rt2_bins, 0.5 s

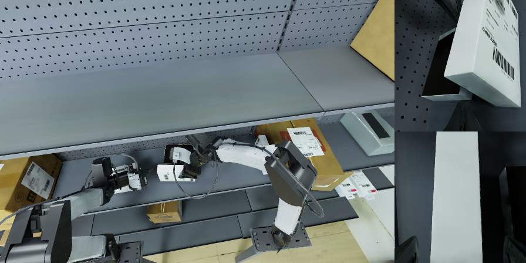R 277 38 91, 6 63 -77, 99 -11 -1, 68. L 284 176 94, 44 -82 -36, -75 -11 -65, 0. Camera -96 -7 807, 62 -4 -78, -10 -99 -2

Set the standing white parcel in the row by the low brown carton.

0 128 128 128 128 128 127 181 128 131 131 128 128 128 255
